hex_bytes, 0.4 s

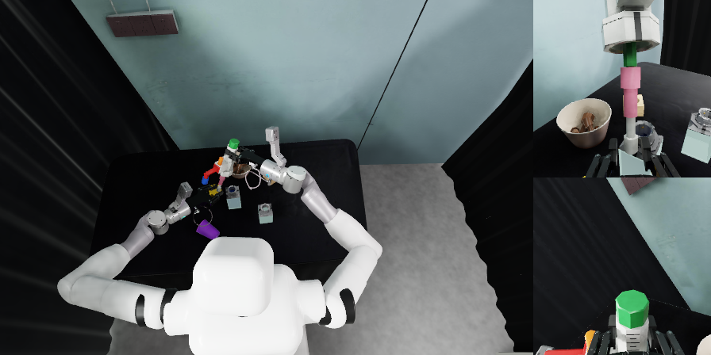R -116 935 632, -83 14 55, 54 47 70, 35. L -193 1135 572, 76 21 62, 63 0 -78, 31. Camera 1296, 1 87 49, 100 -1 0

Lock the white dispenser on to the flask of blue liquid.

7BC689748B326E4539FFF76B7EB6DF7207D28448FB
